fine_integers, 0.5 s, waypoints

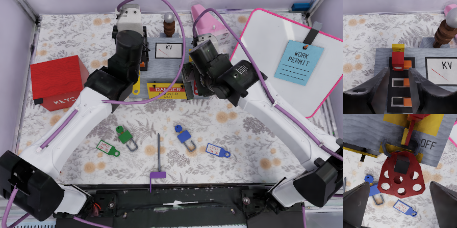R 337 -82 194, 53 12 -84, 25 -97 2, 85. L 455 117 261, 93 -3 -36, -4 -100 0, 25. Camera 22 27 893, 31 -1 -95, -3 -100 0
33653,-8157,19361,-29388,-3746,-8662,8541,45475,11732,26067,25756,-465,17634,2538

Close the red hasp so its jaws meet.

33917,-8342,18614,-29403,-3591,-8733,8363,45482,11728,26066,25734,-458,17654,2534
